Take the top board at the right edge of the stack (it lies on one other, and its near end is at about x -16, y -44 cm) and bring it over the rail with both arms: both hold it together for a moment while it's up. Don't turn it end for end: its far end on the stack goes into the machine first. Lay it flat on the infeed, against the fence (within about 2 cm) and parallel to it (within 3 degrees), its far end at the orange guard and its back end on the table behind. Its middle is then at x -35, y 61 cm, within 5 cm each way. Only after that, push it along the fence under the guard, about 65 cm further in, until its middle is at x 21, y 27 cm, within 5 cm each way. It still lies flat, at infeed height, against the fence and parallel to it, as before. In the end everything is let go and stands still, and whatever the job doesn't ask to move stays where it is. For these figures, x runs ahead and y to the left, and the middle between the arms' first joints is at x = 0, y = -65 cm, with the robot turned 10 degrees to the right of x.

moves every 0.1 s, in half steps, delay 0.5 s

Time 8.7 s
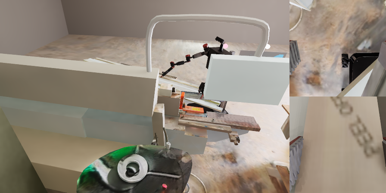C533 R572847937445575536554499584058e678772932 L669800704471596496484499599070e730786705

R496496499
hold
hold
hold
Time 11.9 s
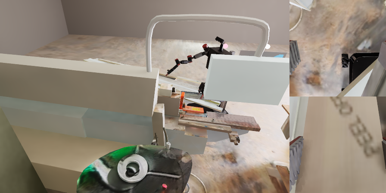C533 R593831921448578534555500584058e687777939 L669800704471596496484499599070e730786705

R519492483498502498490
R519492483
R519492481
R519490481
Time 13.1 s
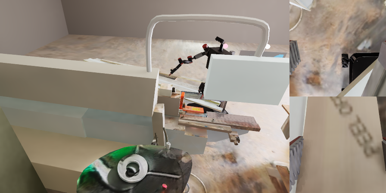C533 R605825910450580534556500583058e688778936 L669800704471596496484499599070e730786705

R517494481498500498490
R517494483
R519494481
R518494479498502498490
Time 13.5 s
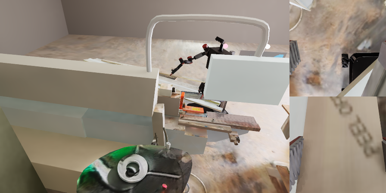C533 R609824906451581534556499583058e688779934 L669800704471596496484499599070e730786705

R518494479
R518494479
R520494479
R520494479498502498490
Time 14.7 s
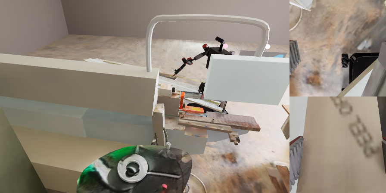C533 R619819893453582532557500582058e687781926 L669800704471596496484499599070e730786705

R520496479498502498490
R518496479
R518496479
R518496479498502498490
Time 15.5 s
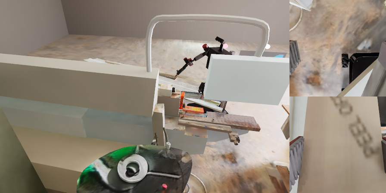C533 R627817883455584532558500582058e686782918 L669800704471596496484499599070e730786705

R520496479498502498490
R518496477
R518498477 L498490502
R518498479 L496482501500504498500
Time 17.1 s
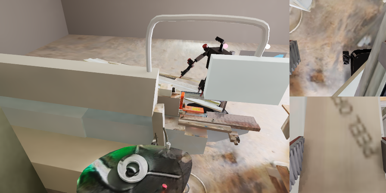C533 R640814864459586530559500580058e687782901 L667791705474596497490500600070e720780705

R520500479 L494482513499510496500
R518498479498502498490 L494484513499510496500
R520498479 L495488515500508498500e488484488
R520500479 L497492520500508498500e490486486
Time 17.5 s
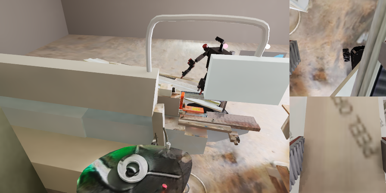C533 R644813859460587530560500580058e688782897 L666787708476597499497501600070e715776704

R520500477498502498490 L497494520499510496500
R520500477 L495494519499508496500
R520500479 L495492519498508498500
R522498479498500498490 L496492522498508498500e490484488
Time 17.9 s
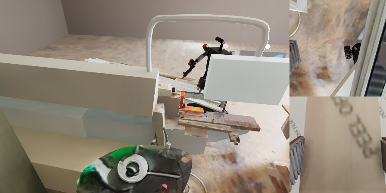C533 R647813855461587529560500580058e689781893 L665784711479598499504501600070e711773704

R522498479 L496494522499508496500e489482482
R520500479501502496490 L495494517499510496500
R520500479 L495494519500508498500
R520500479 L496494522500508498500
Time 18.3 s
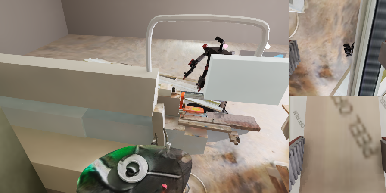C533 R651812850462588529561501580058e690781888 L664783715481598500510502599070e709770704

R521500481498502498490 L496496522498508498500e490482486
R522500479 L496496522498506498500e491480480
R522500479 L497496520499508496500
R522500479 L496496522501508496500
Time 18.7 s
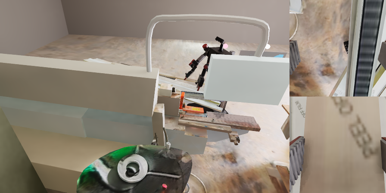C533 R655812845463588528561500579058e692780884 L663781719484599500517502599070e707767702

R522500479498502498490 L496496522500506498500
R521500481 L496496522498506498500e490480484
R521500481 L498498522498508498500e491476478
R524500480498502498490 L499498518498508498500
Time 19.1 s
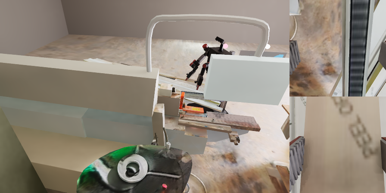C533 R659812840464589528561500579058e694780879 L663780725487599501523503597070e704764701

R524500480 L496498522500506498500
R523500482498500498490 L496498522500506498500
R523500482 L498498522501506496500e489480492
R523500482499502496490 L496496522501506496500e488476490
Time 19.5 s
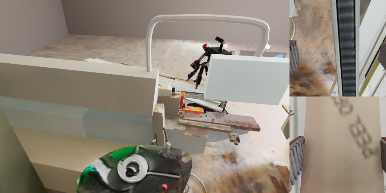C533 R662812836464589527561500579058e696779876 L662780729488599501528502596070e702761702

R522500479 L497496520498508498500
R521500481 L496498522498508498500
R523500482 L498498522498506498500
R525502482 L498498522500506498500e490484500
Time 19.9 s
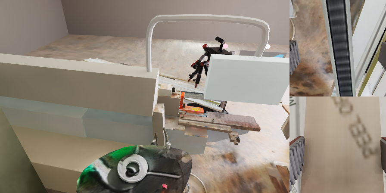C533 R667812832465590526562501579058e698779872 L662780734490600501532502595070e700759703

R525500482498502498490 L498500524500506498500e490482496
R523500482 L498498522498506498500
R523500482 L498498522498506498500
R525500482498502498490 L496498522500506498500
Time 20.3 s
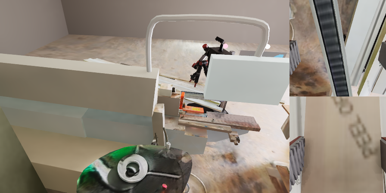C533 R671811827467591526562500579058e701778869 L661779738493600501537502593070e698755703

R525500484 L496498522500506498500
R523500484 L498498522500506498500
R525500484498502498490 L498500522500506498500
R527500484 L498500522498506498500e491486507
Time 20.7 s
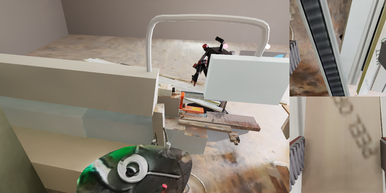C533 R675812823467591525562500578058e704777865 L661779743495600501541502591070e696753704

R525500484 L498500522498506498500e491484507
R525500484498502498490 L498498522500506498500
R527500484 L498498522500506498500
R527500484 L498500522498506498500
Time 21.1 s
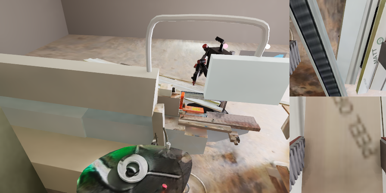C533 R680811820468592525562500578058e707776862 L660779748496600501546501589070e694751707

R527502484498500498490 L500500522498506498500
R525502486 L498498522500506498500
R515510492 L498498512
R506520499 L499500504
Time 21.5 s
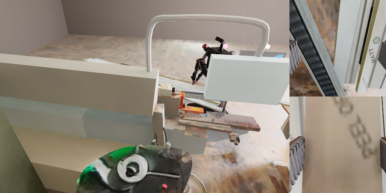C533 R684811816469592524562500578058e710775860 L660779753498600501550500587070e692749710

R504516501
R504510501e489500504
R504508503e487498504
R502506502
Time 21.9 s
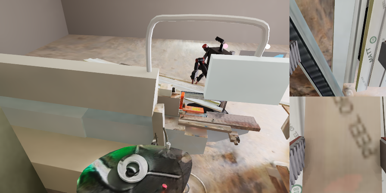C533 R689812813470592523562501578058e713774858 L659778757500600500553500585070e691748713

R502506500
R504506503
R504506503
R502504502
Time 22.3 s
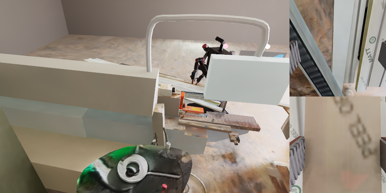C533 R689815812470593523562501578058e713775858 L659779758500600500553500585070e691747714

R502504502
R504504501
R504502501500502498514
R504502503500502498513
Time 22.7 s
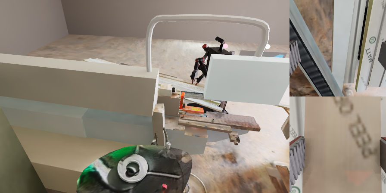C533 R689816812470593523562501578058e712775859 L659779758500600500553500585070e691747714

R504502503500500498510
R504502503
hold
hold
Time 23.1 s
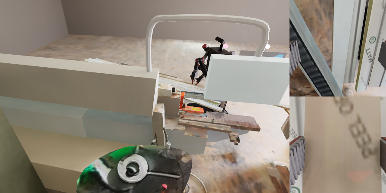C533 R689816812470593523562501578059e712775859 L659779758500600500553500585070e691747714

R502492500
R500484500
R500484500
R500486500
R500486500
R500488500
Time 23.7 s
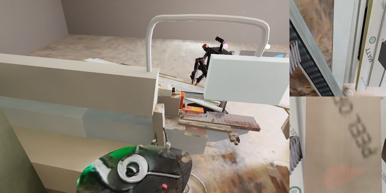C533 R689816813470593523563501578070e712775859 L659779758500600500553500585070e691747714

R500490500e484492497
R500490500e484492497
R500490500
R500492500
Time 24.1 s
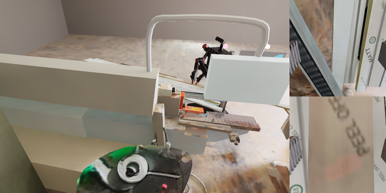C533 R689813813470593523563501578070e712774858 L659779758500600500553500585070e691747714

R500494500
R500494500
R502494500
R502494500
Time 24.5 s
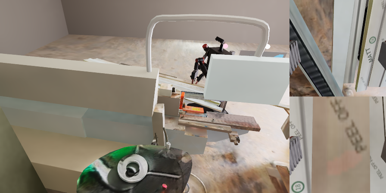C533 R689811812471593523563501578070e710773857 L659779758500600500553500585070e691747714

R500494500
R500496500
R500496502
R500496502e488494500
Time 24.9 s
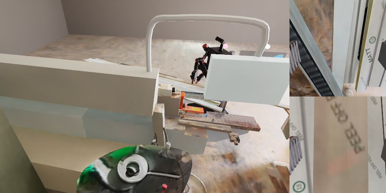C533 R689809812471593523563501578070e709772857 L659779758500600500553500585070e691747714

R500496500e486492500
R500494500
R500494500
hold
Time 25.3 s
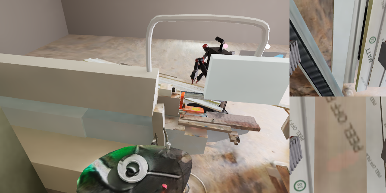C533 R689808812470593523563501578070e709771856 L659779758500600500553500585070e691747714

R500496500
R500496500
hold
hold
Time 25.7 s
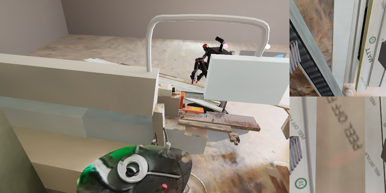C533 R690807812471593522563501578070e707771856 L659779758500600500553500585070e691747714

hold
hold
R488502500e498500502
R453512500498502500500e488502510
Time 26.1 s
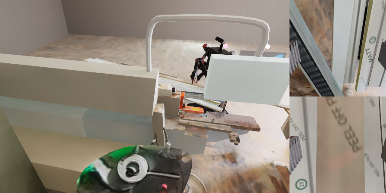C533 R689806812470593523563501578070e706770856 L659779758500600500553500585070e691747714

R406522505496504501500e472504520
R359530519493506503500e460506532
R319534541493508503500e453506541
R285536574497508508500e445504550
R267532611500506512500e440500557
R262526651506504515500e439498565
R271520685510504516500e440492569
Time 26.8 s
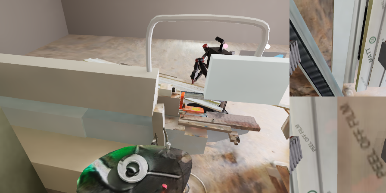C533 R671810813470593520564504577070e701771861 L659779758500600500553500585070e691747714

R291514710514502514500e441488571
R323506722518500513500e448486570
R356500717518498511500e454484567
R390496699517498507500e463484563
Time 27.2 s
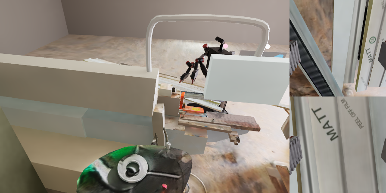C533 R627816831465591520566509575070e691771871 L659779758500600500553500585070e691747714

R421494667515498505500e471484554
R447494625512498504500e481490541
R472496572508498503500e490494523
R491498527e497500508
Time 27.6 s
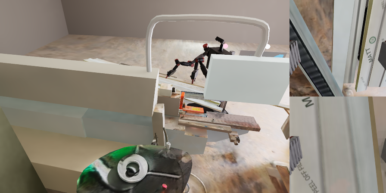C533 R581819882454583531564506577070e679769887 L659779758500600500553500585070e691747714

hold
hold
hold
hold
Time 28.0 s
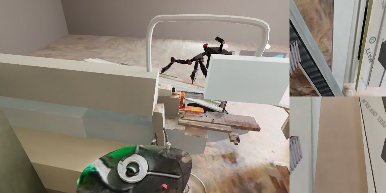C533 R569818909452579538563501577070e674767896 L659779758500600500553500585070e691747714

R498510498
R497520495
R497520495
R495518495
R497516495
R498510498
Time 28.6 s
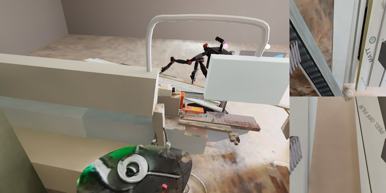C533 R568818911451578539563501578070e673767897 L659779758500600500553500585070e691747714

R498510498
R498512500
R500512500
R500510500
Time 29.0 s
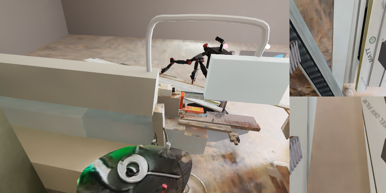C533 R567822910451578538563501578070e673766896 L659779758500600500553500585070e691747714

R500510500
R500508500
R500508502
R500506500
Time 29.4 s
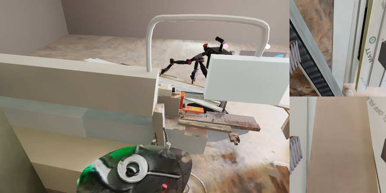C533 R567825909451578538563501578070e673766896 L659779758500600500553500585070e691747714

R500506500
R500506500
R500506500
R500506500
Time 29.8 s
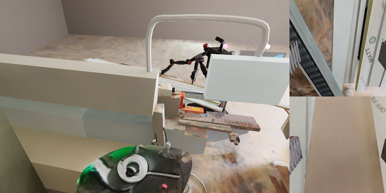C533 R567827909451579538562501578070e673766896 L659779758500600500553500585070e691747714

R500504500
R500506500
R500506500
R500506502
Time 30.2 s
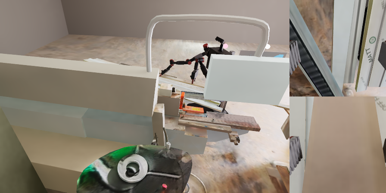C533 R567828908451579538562501578070e673766896 L659779758500600500553500585070e691747714

R500506502
R500504500
R500504500
R500502500500500500460
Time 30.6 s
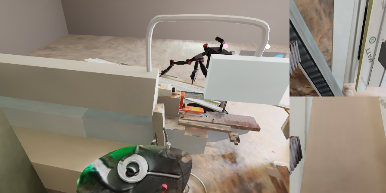C533 R567830908451579538562501578070e672766896 L659779758500600500553500585070e691747714

R500500500500500500460
R500500500500502500460
R498500500500502500460
R498498500500500500460
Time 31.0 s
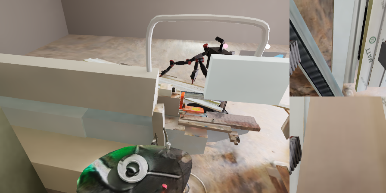C533 R567831908451579538562501578070e672765896 L659779758500600500553500585070e691747714

R498498500498500502460
hold
hold
hold
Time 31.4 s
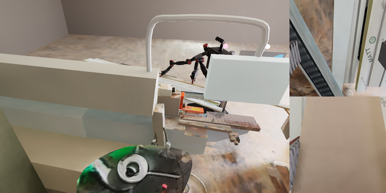C533 R567831909452579539562499578058e672765897 L659779758500600500553500585070e691747714

hold
R502488498 L503500505
R505478495 L507502509
R507474495 L506502511498500498500
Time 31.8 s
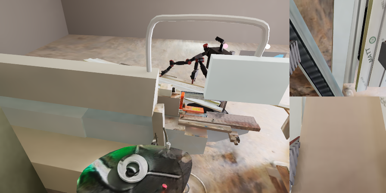C533 R567831909452579539562500578058e672765897 L659779758500600500553500585070e691747714

R505470497 L506502511
R505470497 L506502511
R505472497 L506502511
R505470497 L506502511
R503478496 L505500509
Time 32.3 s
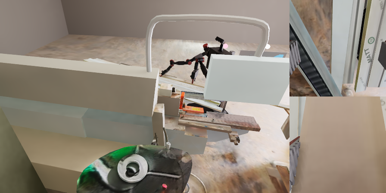C533 R569830909453579538562499578058e673767897 L660779759500600500554500584070e691748714

R503480494 L505500509498502498500
R505474493 L506502511
R508472491 L506502511
R508472491 L506502511
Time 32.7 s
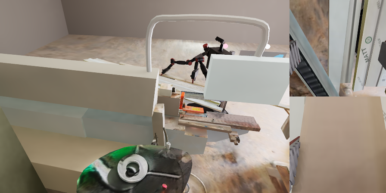C533 R571824908453579538562500578058e675768896 L661779762501600500553500585070e690748717

R507472493 L506502511
R505472493 L506502511498500498500
R506472491 L506502511
R505480493 L505500509
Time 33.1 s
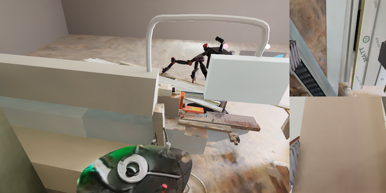C533 R572819907453579538563500578058e676769895 L662779764501600499554500584070e690748719

R506482489 L505500509
R511480486 L506502511
R511480484 L506502511500502498500
R511480484 L506502511
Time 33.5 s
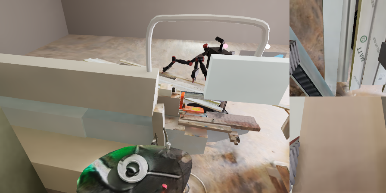C533 R574814905453580538563500578058e676769893 L664780766502600499554500584070e690748721

R511480482 L506502511
R511480482 L506502511498500500500
R511480484 L506502511
R506486489 L505500509
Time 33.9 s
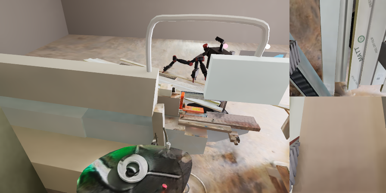C533 R576810902453580538563500578058e677769891 L665780768503600498554500584070e690748723

R507488485e505496481 L505500509500500498500e503506517
R512486480500500500490e506496477 L506502511e503508519
R510484477 L506502511498500498500
R510484479 L506502511
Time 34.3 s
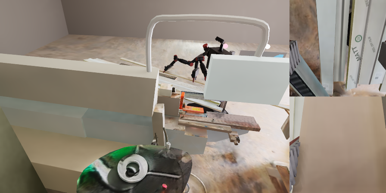C533 R579807899453580538563500578058e678770889 L666780771503600498555500584070e690748725

R512484480 L506502511
R512484478498500500490 L506502511
R510486477 L506502511498502500500
R507488485 L505500509
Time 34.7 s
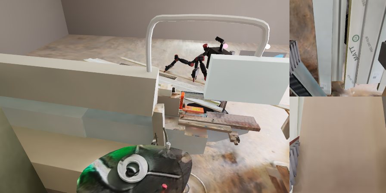C533 R581804895453580538562500578058e680769885 L668781773505600498555499584070e690749728

R507490485 L505500509
R510490479500498500490 L506502511
R510488475 L506502511500500498500
R510488477 L506502511
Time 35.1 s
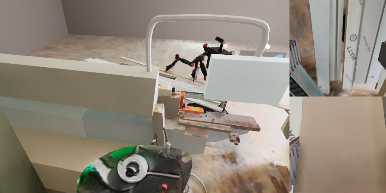C533 R584802890454580537562500578058e681769883 L669781776505600497555500583070e691749730

R512488478 L506502511
R512488476 L506502511498500498500
R510488477 L506502511e505506521
R507492483500498500490 L505500509e505508517
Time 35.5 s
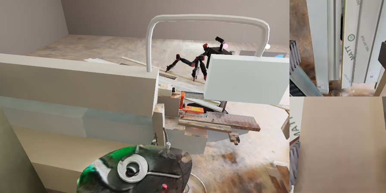C533 R586800886453581537562500578058e681769880 L670781778505600496556500583070e691749732

R507492483 L505502509
R508490479 L506502511
R510490475500500498490 L506502511498502498500
R510492475 L506502511
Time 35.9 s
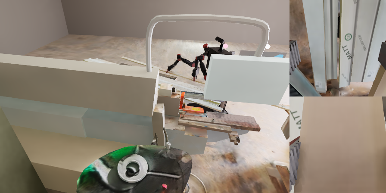C533 R590798880454581536562500579058e683768877 L672782780507600495556500583070e691750734

R510492475498498500490 L506500511
R510490475 L506500511
R510490475e510492477 L506502511
R507494483e509494481 L505502509
